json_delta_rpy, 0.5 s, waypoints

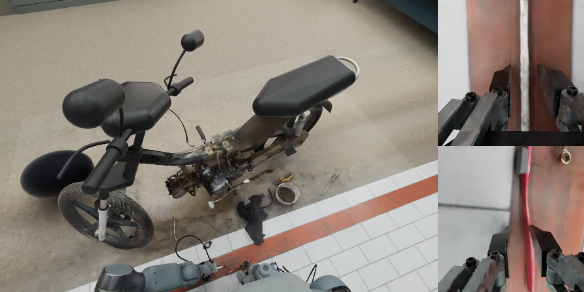R 182 -80 68, 25 23 -94, 93 20 30, 23. L 214 91 64, 2 -34 -94, -100 -6 0, 26. Camera 112 74 1493, 53 -14 -83, -26 -96 0

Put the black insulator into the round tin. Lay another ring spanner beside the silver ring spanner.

{"right": {"position": {"x": -2.1, "y": -2.3, "z": 44.3}, "rotation": {"roll": -0.4, "pitch": 1.1, "yaw": 0.7}, "grip": 0.23}, "left": {"position": {"x": 8.4, "y": 17.7, "z": 44.0}, "rotation": {"roll": -0.8, "pitch": -0.4, "yaw": 3.2}}}
